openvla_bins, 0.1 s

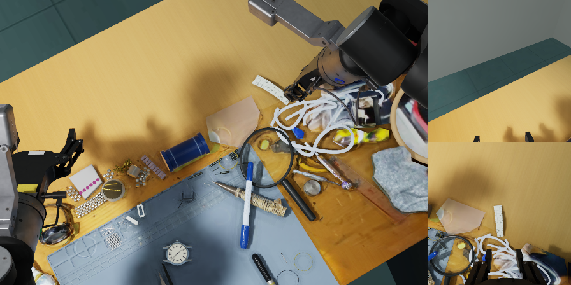R 133 -96 971, -19 7 98, 67 -72 19, 35. L -233 -4 860, -3 -59 81, 100 -4 1, 70. Camera 997, 0 -31 -95

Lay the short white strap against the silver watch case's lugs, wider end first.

126 127 130 126 128 124 126 128 128 128 128 128 128 255
